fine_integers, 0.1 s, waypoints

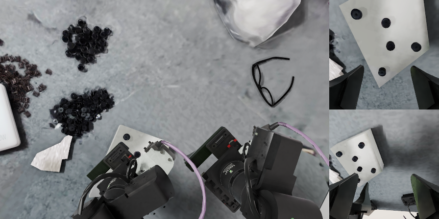R 313 -143 183, 27 -1 -96, -42 -90 -11, 87. L 246 7 96, 41 -19 -89, -42 -91 0, 78. Camera 285 110 749, 21 -22 -95, 29 -92 28
31258,-14286,18277,-29860,6786,-4162,8700,24614,683,9552,28914,-6383,6992,7826

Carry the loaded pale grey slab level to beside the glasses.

33824,-10676,12205,-28846,10539,-2875,8700,22278,2160,8851,26742,-7912,9535,8698
